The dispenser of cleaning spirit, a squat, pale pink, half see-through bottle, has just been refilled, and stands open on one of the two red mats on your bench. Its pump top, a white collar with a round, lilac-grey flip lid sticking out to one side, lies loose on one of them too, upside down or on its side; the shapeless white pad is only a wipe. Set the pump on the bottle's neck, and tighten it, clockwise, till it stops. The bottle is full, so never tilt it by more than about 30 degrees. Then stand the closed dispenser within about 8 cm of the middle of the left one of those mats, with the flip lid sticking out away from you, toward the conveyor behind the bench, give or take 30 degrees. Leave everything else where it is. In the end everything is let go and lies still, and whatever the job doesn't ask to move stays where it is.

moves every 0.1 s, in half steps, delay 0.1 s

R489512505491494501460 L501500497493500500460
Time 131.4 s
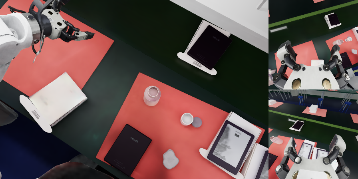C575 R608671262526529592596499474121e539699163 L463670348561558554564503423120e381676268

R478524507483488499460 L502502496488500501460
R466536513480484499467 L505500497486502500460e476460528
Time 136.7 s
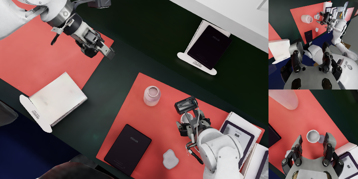C575 R549745290481586547592500538076e555694179 L480675321558575470560435454064e382641296

R501508504
R499502503502498499460
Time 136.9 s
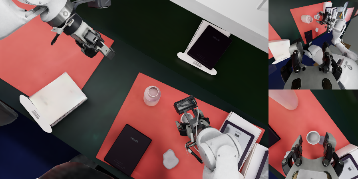C575 R549746290480586547592500539076e555695179 L480675321558575470560435454064e382641296

R501500502502498499460
R501500502500500500460
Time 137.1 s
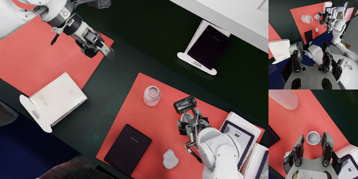C575 R549746291480586547592500540054e555695180 L480675321558575470560435454064e382641296

R503500501500502500460
R503500501500500500460
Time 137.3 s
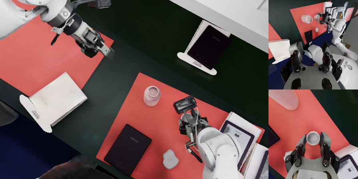C575 R549746291480586547592500539045e555694180 L480675321558575470560435454064e382641296

R502500499500500500460
hold
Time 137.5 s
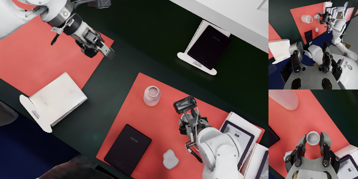C575 R549746291480586547592499540045e555694180 L480675321558575470560435454064e382641296

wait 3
R497482499509500506490 L508502487490500499500
R493466500517502511490 L516504477481500501500
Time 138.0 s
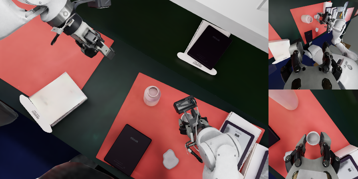C575 R549746291479585548592500539045e555695179 L480674320558575469560434455064e382641296

R489452498524502515490 L520506472477502501500
R481442496529500519490 L520506472477502501500
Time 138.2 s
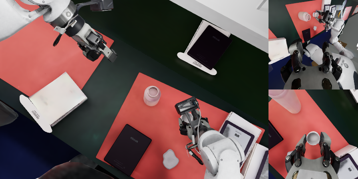C575 R548742291476580555592501539045e555695176 L482675318558572463560431460064e384642297

R477440494530500521490 L520506472477502501500e515492512
R474438493530502521490 L520506472477502501500e515488512
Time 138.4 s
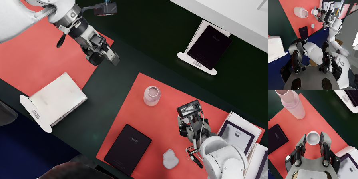C575 R545735291470571563592504539045e555695170 L484675314558569456560428466064e386643298

R468438492529502519490 L516508477481500503500
R466438492529502519490 L518506476479500502500
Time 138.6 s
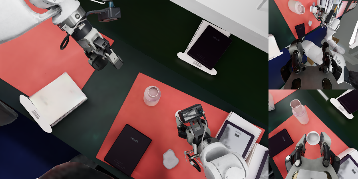C575 R542729291466561571592506539045e553695165 L486675312557565450560426472064e388642299

R463438491530500521490 L518506473477502501500
R462438489530500521490 L518508473475502502500
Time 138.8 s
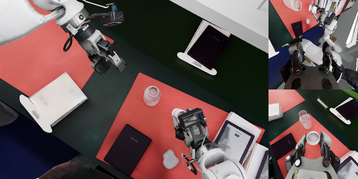C575 R539722291462550578592509539045e551695161 L488675309557561445560424477064e389643300

R476464492518500512490 L511506483487502502500e510488508
R474464493516500513490 L511506483487502502500e507484507
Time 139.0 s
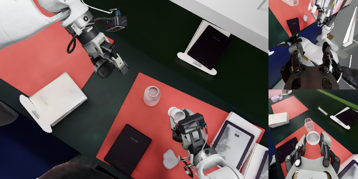C575 R535716290459540582591511540045e549695158 L490676306556557440560422483064e391644301

R465446494525502517490 L511504483482500502500
R472462494518500512490 L510506486487500502500
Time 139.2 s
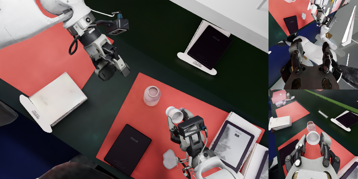C575 R533712289458532585591512540045e547695156 L490676305556554437561422486064e392643302

R470466494518500512490 L511506483487502502500
R463446495527502518490e457506486 L514504478479502502500
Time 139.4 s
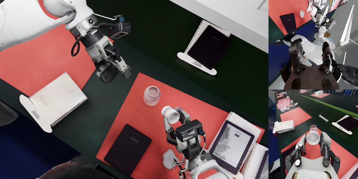C575 R530708289457525587590514541045e544696154 L492676304555551434561421490064e394644302

R471464496518500512490 L509506484487500502500e510492508
R473466496518500512490 L509508484487500502500e509488506
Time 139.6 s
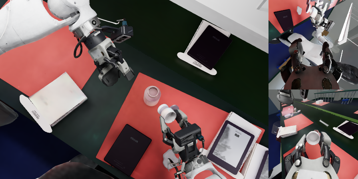C575 R526703288456515589589515542045e541696152 L493676301555546430561421495064e395644302

R465450494527502518490 L511506483482502502500
R456448491530500523490 L514506478478502503500
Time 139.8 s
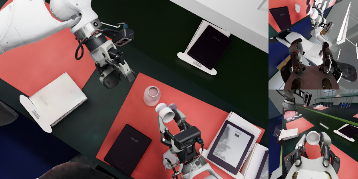C575 R524699288456505590589516543045e538696152 L494676300554543428561421499064e396644303

R454450492529500522490 L516506477475502502500
R458456494529500522490 L513508477475502502500
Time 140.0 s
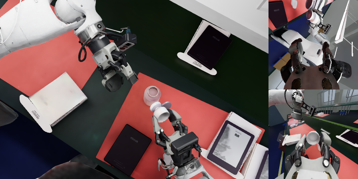C575 R520693287457491590588518544045e534697151 L495676298554537424561421505064e398645303

R460460493529500522490 L513508479478502503500e519504504
R475480495516500513490 L508506487487502502500e512492507
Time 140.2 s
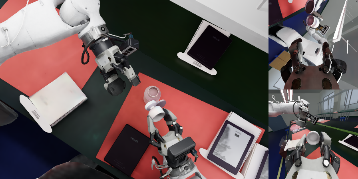C575 R516688287458478588587520546045e530697151 L497676296553530421562422512064e400647304

R479482497515500512490 L508506490489502502500
R479476497521500513490 L509502489487500502500
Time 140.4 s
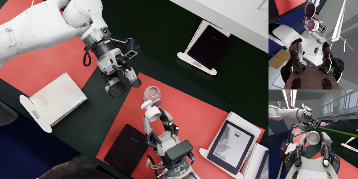C575 R514685286460471587586521547045e528698152 L497677295552526419562423515064e402646304

R474480498518498512490 L508504487486500500500
R480482499518500512490 L505506489487502502500
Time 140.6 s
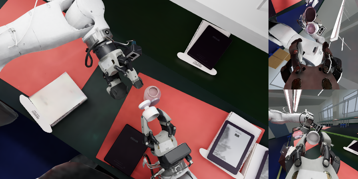C575 R512683286461463584585521548045e526698153 L499676294552523418562424519064e403647304

R484484498517500511490 L503504491488502503500e511496505
R486488500511498509490 L504502492491500501500e508494504
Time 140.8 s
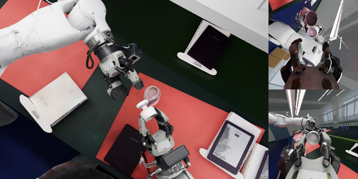C575 R510681285463456582584521549045e525698154 L499677293552519416563425522064e404648304

R488488501511500509490 L504504495494500502500
R490490499510500508490 L504504495494500502500
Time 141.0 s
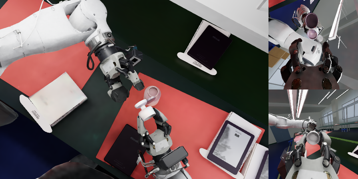C575 R509680285465451580583522550045e524699155 L499677292552516416563426524064e405647305

R491492501512500507490e507504517 L504502492491502501500
R491490501516500509490e506506523 L503502491488502501500
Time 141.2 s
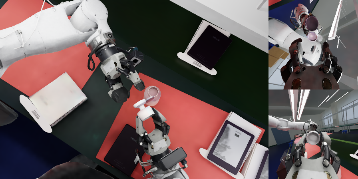C575 R509679285467447578583523551045e523699157 L500677292552514415563427526064e405647305

R488494501513498508490 L503504493494502502500
R492496503506498506490 L501504497
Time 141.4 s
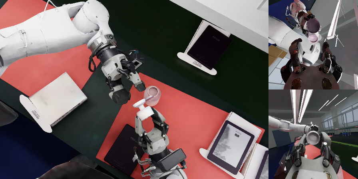C575 R509678285468443576583522552045e524700158 L500676291551511415563428529064e406646306

R494498502
R496498501
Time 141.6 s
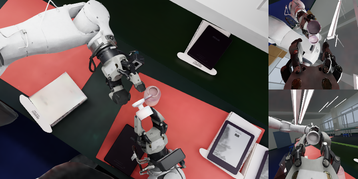C575 R508677285469441574582523552045e523700160 L500677291551511415564428529064e407645306

R496498501
R496498501
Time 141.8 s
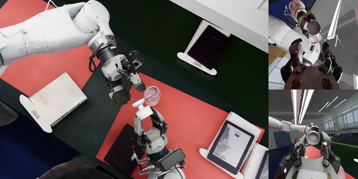C575 R508677285469440574582523553045e523700160 L500677291551511415564428529064e407645306

R496498501
hold
hold
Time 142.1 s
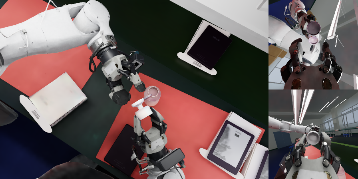C575 R508677285469440574582523553045e523700160 L500677291551511414564428529064e407645306

hold
L509500489499498503500
L517502482
L514500478498500504500
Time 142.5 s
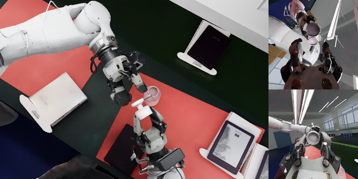C575 R507677285469440574582523553045e523700160 L501677290551511415564429529064e407645306

L509500484
L507500486
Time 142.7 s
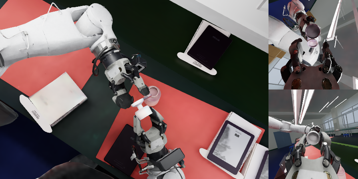C575 R507677285469440574582523553045e523700160 L503677288551511415565430530064e407645306

L508502487
L508502487499498503500
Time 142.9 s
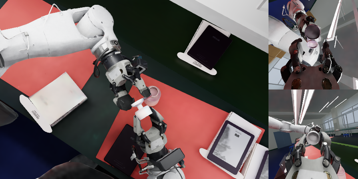C575 R507677285469440574582523553045e523700160 L503677287551511415565430530064e407645306

L507500488
L504500488
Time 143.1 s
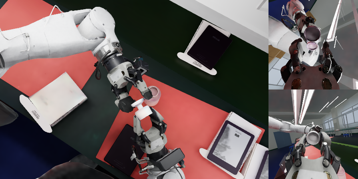C575 R507677285469440574582523553045e523700160 L505677285552512415566431530064e407645306

L503502491
L501502494500500500460e502492503
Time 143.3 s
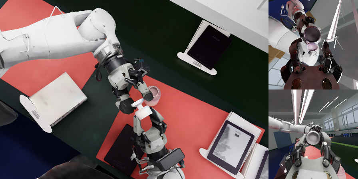C575 R507677285469440574582523553045e523700160 L505677284552512415566431530064e407645306

L500500500500500500460e502490503
L500502500501500502460
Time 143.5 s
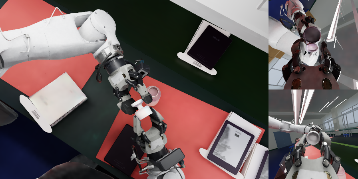C575 R508677285469440574582523553045e523700160 L505677284552511415565431531046e407645306

L501500502500500500462
L501500502500500500462
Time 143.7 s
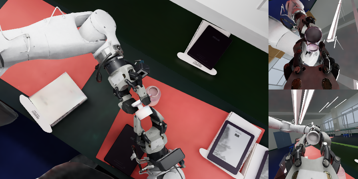C575 R508677285469440574582523553045e523700160 L505677284551512415566431530040e407644306

L501500502500498500462
hold
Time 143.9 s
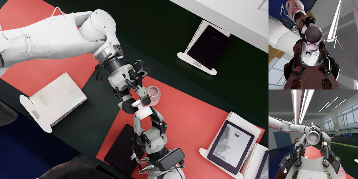C575 R508677285469440574582523553045e523700160 L505677284551512415566431530040e407644306

hold
hold
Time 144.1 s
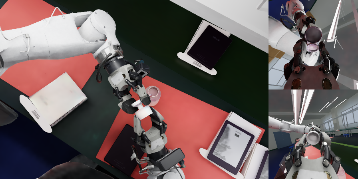C575 R508677285469440574582523553045e523700160 L505677284552512415566431531040e407644306

hold
R500502500499500498523
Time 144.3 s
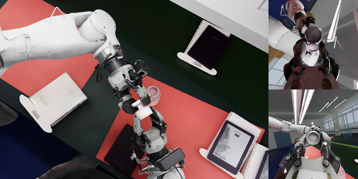C575 R508677285469440574582523553045e523700160 L505677284552512415566431531040e407644306

R500500500499500498523
R500500500500500500519
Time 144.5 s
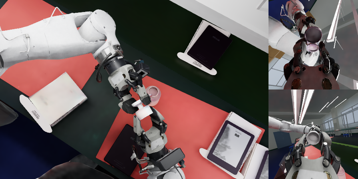C575 R507677285469441574582523553055e523700160 L505677284552511415565431531040e407644306

R503498498501502502505
hold
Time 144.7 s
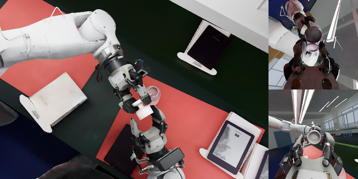C575 R507677285469440574582523553067e523700160 L506677284552511416565431531040e407644306

hold
hold
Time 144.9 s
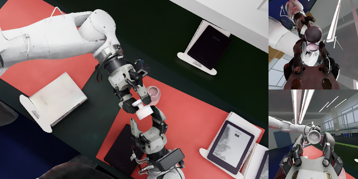C575 R507677285469440574582523553067e523700160 L506677284552511416565431531040e407644306

R504508499497502495500 L495502511506496508490
R508516497492504491500 L491506523514492517490
R512528497488506489500 L491508530520488523490
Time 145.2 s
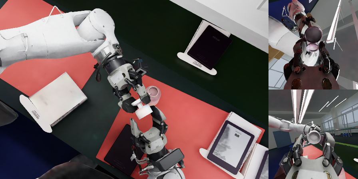C575 R507678285468442575583522552067e523700159 L505678285553516417568433531040e406643306

R516534494486508490500 L496510529519486526490
R518540498485508488500 L501512526520486527490
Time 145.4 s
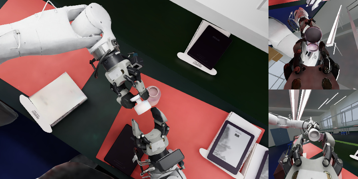C575 R509681285468447578585521549067e524699157 L504679289555527421572437529040e403640306

R516540499487506487500 L505516526520488527490
R517540501488506489527 L509518521520488527490
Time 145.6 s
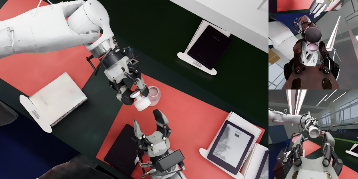C575 R510685284468452582587520546067e524699155 L505681291556539427577443529040e401637306

R518540502488506489527 L514522517523486528490
R518542505488506489517 L518522512522486526490
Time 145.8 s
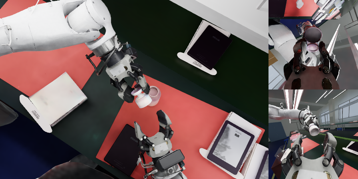C575 R512689285468457584588519543084e525698154 L506684294555550433581450529040e401636307

R518546505489506491500 L519520511519486526490
R518546505487506492500 L524526508520488527490e527472511
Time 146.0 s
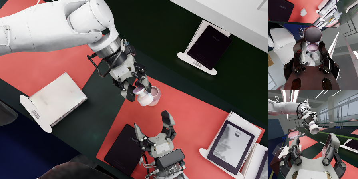C575 R513693285468461586590517541094e526698153 L508687296553561441585456530040e402634307

R518546505487506492500 L527526504522488526490e539456515
R518544505489506491500 L524530503523488528490
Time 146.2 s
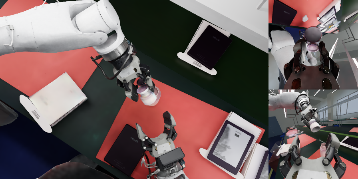C575 R515697286469466589591516538094e526698153 L511690297550570448587462533040e405632308

R518546505488506489500 L524532503522488529490
R519544507488506489500 L524532501522488529490e564452510
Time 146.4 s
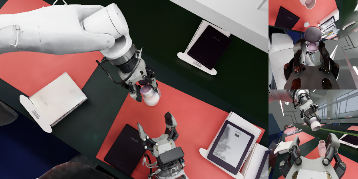C575 R516702286469470590592515536094e526698153 L513694297545578457588469535040e409628309

R519544507489506491500 L526534502523488531490
R519544507488506489500 L523534502523490531490
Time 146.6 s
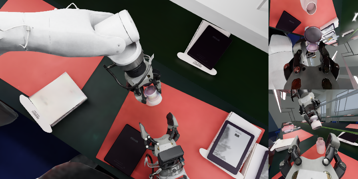C575 R518706287470475592593513534094e527698153 L516697297538586465589476538040e416623310

R519544507486506490500 L524532503523488528490
R519538507486506490500 L521528503522488526490e586444489
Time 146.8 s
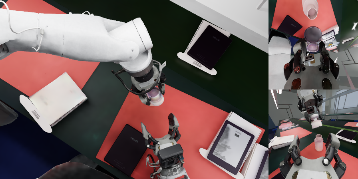C575 R519710287471480594594511531094e527698153 L519701297530592473590483540040e424620310

R516534506488506489500 L517524503518490524490e582444482
R514526503492504491500 L509518511518494519490
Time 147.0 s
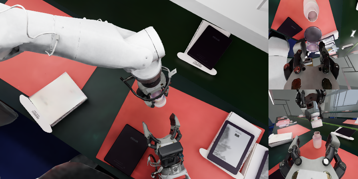C575 R521714288472486595595509529094e527698153 L521704297523595480589488544040e432615309

R511520502493504493500 L508516509516494516490
R511520502491504494500 L507514503513492516490
